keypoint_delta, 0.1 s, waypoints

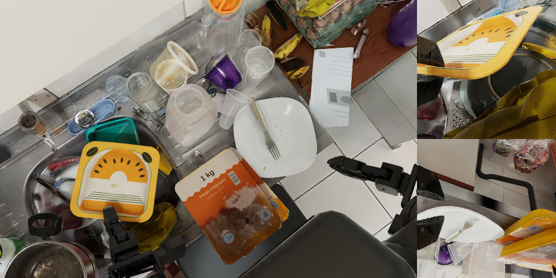R 326 911 109, -77 53 35, -49 -85 21, 25. L -262 913 -17, -50 61 62, -6 69 -72, 11. Camera 970, 0 98 19, 100 0 0

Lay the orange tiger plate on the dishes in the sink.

R500500500498497501503504499 L489497502495499494489513478
